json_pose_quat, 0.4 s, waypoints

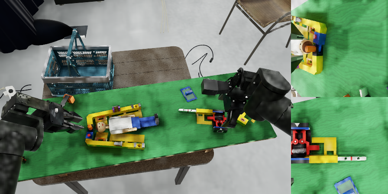R 494 -305 206, 4 17 -99, 97 -24 0, 106. L 534 210 223, 5 -64 -77, 100 8 -1, 27. Camera 143 37 937, 54 -9 -84, -17 -99 0
{"right": {"position": [0.494, -0.305, 0.206], "rotation": [0.053, -0.785, -0.613, -0.069], "gripper": 0.106}, "left": {"position": [0.534, 0.210, 0.223], "rotation": [0.248, 0.636, 0.693, -0.233], "gripper": 0.027}}

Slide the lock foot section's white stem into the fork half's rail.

{"right": {"position": [0.496, -0.299, 0.152]}, "left": {"position": [0.536, 0.212, 0.226], "rotation": [0.248, 0.637, 0.692, -0.231], "gripper": 0.028}}
